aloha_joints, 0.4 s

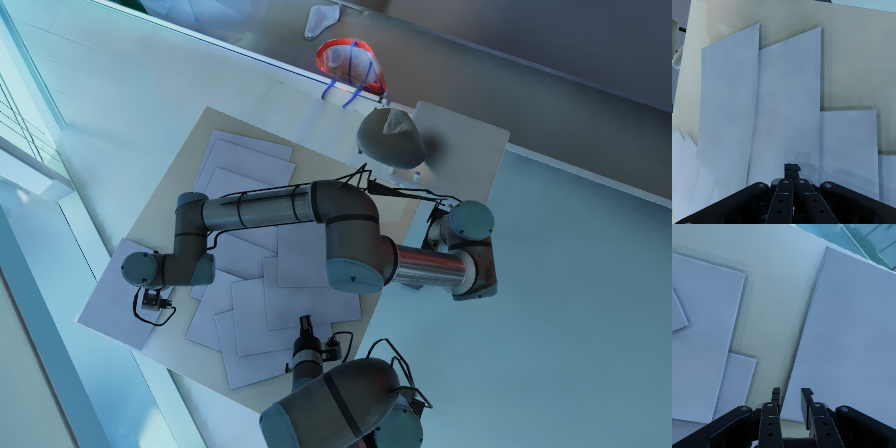R joints 114 -39 55 -113 -94 99, 719 166 87, 15 -1 -99, 95 26 14, 25. L joints 52 -69 164 -223 -105 -71, 319 116 39, 31 -56 -76, -37 67 -65, 0. Camera 203 170 1373, 11 -25 -96, -93 -38 0
[0.911, -1.197, 2.867, -3.897, -1.832, -1.244, 0.00, 1.988, -0.685, 0.965, -1.980, -1.641, 1.721, 0.28]

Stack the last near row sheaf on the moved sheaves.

[0.911, -1.197, 2.867, -3.897, -1.832, -1.244, 0.00, 1.870, -0.871, 1.278, -2.075, -1.624, 1.213, 0.28]
